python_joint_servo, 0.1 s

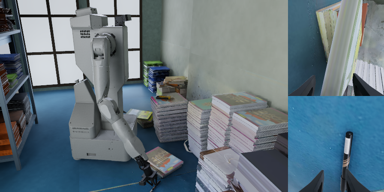R joints -2 -13 -13 36 -112 -7 -20, 395 -466 48, 39 -7 -92, -81 46 -38, 31. L joints -25 16 11 -17 103 20 69, -3 545 101, 88 29 -38, 36 11 93, 52. Camera 447 -1693 1159, -9 93 -34, 99 10 0
right.servo_j([-0.035, -0.223, -0.231, 0.628, -1.960, -0.115, -0.348])
right.gripper.move(0.031)
left.servo_j([-0.441, 0.288, 0.195, -0.300, 1.804, 0.353, 1.200])
left.gripper.move(0.052)

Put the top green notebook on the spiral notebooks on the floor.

right.servo_j([0.068, -0.203, -0.247, 0.827, -1.972, -0.090, -0.413])
right.gripper.move(0.033)
left.servo_j([-0.397, 0.298, 0.189, -0.261, 1.799, 0.355, 1.204])
left.gripper.move(0.054)
